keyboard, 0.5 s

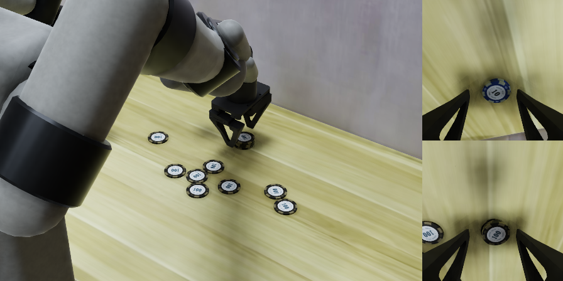R 55 741 1088, 1 99 10, 59 -9 80, 64. L -249 745 1192, 1 100 0, -84 1 -55, 65. Camera 768, 0 57 82, 100 0 0

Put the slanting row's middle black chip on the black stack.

R> d12 r15 s56 k2 j2 x11 L> a5 r56 s29 z25
